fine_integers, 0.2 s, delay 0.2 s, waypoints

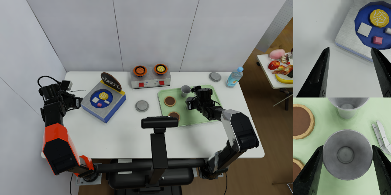R 355 -248 76, 69 16 -71, 22 -98 -1, 61. L 302 384 195, 70 -10 -70, -13 -99 1, 55. Camera -169 40 955, 53 -2 -85, -1 -100 1
35527,-24777,7613,-28015,-3065,-11584,6061,30238,38356,19462,28395,-1716,11855,5535

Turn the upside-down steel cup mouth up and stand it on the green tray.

35442,-24920,6478,-28144,-3093,-11415,8216,30232,38442,19421,28430,-1692,11830,5638
